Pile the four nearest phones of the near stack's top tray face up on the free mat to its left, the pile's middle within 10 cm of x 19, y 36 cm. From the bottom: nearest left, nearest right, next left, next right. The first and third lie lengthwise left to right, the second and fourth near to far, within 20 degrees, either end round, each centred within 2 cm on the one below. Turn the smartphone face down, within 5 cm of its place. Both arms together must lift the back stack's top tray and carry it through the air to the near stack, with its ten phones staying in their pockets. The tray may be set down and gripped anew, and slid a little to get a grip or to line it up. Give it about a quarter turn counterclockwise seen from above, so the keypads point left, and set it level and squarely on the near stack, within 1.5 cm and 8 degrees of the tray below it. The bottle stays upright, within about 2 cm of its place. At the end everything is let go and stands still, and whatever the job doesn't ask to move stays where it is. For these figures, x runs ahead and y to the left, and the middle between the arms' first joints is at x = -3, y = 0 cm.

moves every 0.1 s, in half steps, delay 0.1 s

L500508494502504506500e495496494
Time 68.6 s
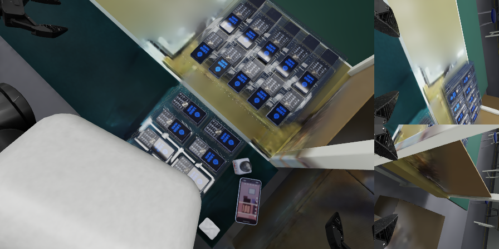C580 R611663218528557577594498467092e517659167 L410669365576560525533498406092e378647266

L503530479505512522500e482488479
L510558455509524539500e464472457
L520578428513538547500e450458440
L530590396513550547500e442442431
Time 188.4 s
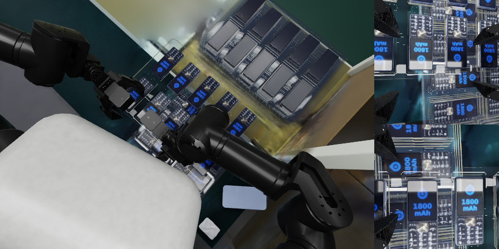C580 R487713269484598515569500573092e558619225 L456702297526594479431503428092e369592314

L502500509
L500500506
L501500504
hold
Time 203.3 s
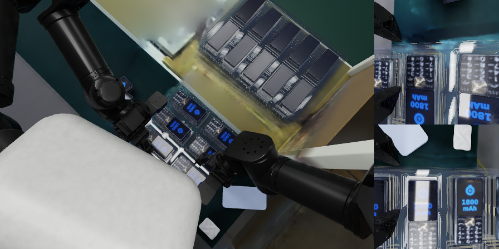C580 R521712241485597483424499565078e571580220 L456712267487598484576500435078e422601335

Re505510493 L502504499
hold
hold
hold
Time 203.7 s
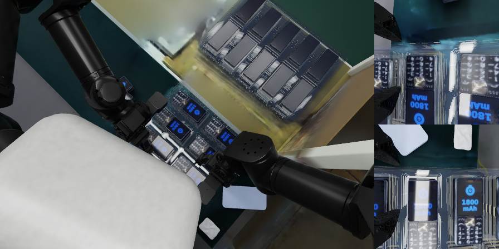C580 R521713241485597483424500565078e571581220 L456713267487598484576500435078e422601335

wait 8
R502500499500500500515 L499502498498500501515
R502498499500500500515 L499502498498500501515
R502498499502500499513 L500502500500500500513
R497498503502500499507 L500500497500500500507
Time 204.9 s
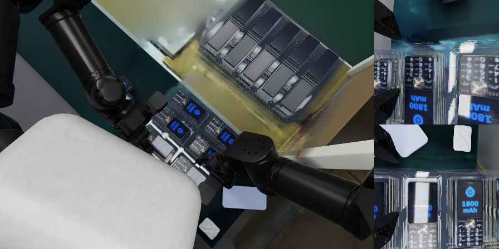C580 R521713240485597482424500565088e572581219 L456713267486598484576500435087e422601335

R495486504 L500488497
R497476503 L500476497
R498468504 L504468502
R500468503 L505468503
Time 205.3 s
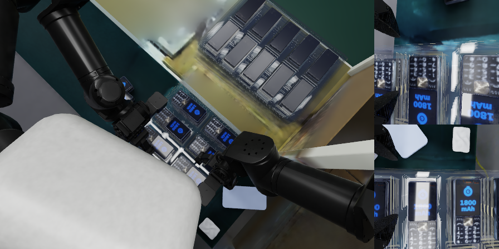C580 R521710240486597482424501565092e572579219 L456710267486598484576501435092e421600335

R498468504 L504468502
R498468504 L504468502
R498474504 L504474502
R498488504 L504486502
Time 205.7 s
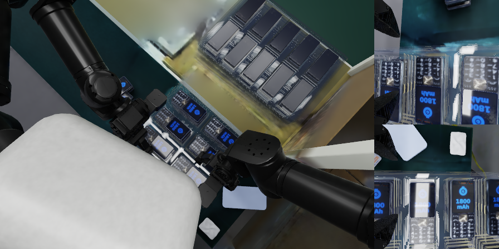C580 R521704240486597482424501565092e572575217 L456705267486598484576501435092e419598336

R498496501 L504494502
L501496502
L503498503
hold
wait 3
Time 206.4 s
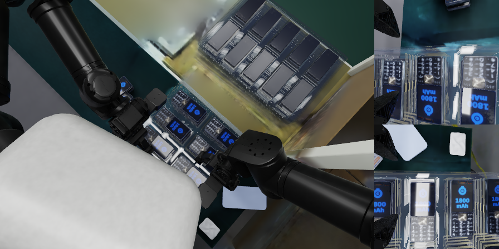C580 R521703241486597483424501565092e572574216 L456704267486598484576500435092e419597336

hold
hold
hold
hold
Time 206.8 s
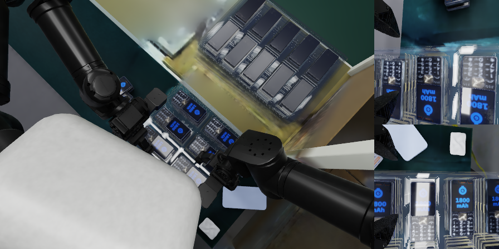C580 R521703241486597483424500565092e572574216 L456704267486598484576500435092e419597336

hold
hold
hold
hold
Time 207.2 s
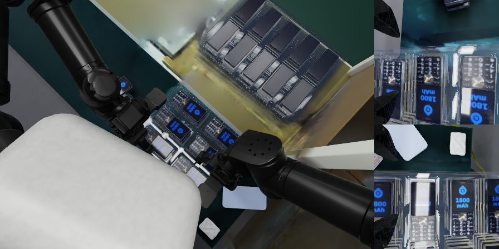C580 R521703241486597483424500565092e572574216 L456704267486598484576500435092e419597336

hold
hold
hold
hold
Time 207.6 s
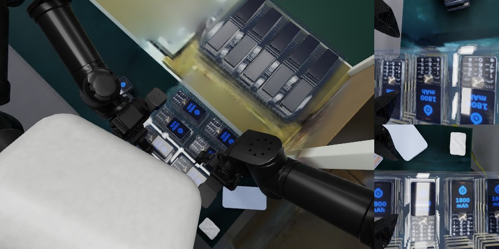C580 R521703241486597483424500565092e572573216 L456704267486598484576500435092e419597336

done
